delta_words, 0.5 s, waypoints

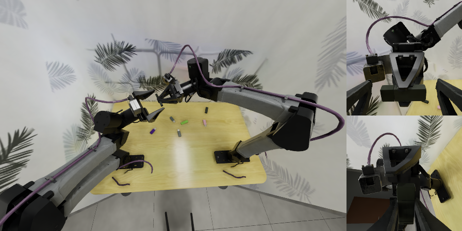R -44 326 253, -91 16 -37, 4 95 32, 18. L -58 318 243, 86 -30 41, 49 29 -82, 79. Camera 645, 2 88 48, 100 -3 0

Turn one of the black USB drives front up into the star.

R right 10 away 3 tipaway 0 close 7 L left 9 down 9 near 2 tipnear 2 open 1
